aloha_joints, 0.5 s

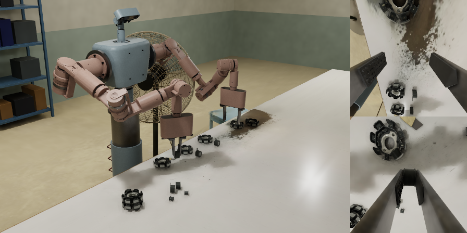R joints -22 85 31 -72 59 109 -86, 443 -150 88, 0 0 -100, 62 79 0, 20. L joints -128 -76 119 -104 -36 128 -128, 454 398 83, 0 -1 -100, 100 -5 0, 82. Camera 1332 -1479 851, -53 78 -34, 83 56 0
[-2.228, -1.335, 2.074, -1.808, -0.623, 2.227, -2.231, 1.00, -0.378, 1.480, 0.547, -1.262, 1.027, 1.894, -1.503, 0.24]

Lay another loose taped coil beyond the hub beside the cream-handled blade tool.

[-2.228, -1.335, 2.074, -1.808, -0.623, 2.227, -2.231, 1.00, -0.420, 1.477, 0.527, -1.249, 0.999, 1.843, -1.520, 0.00]
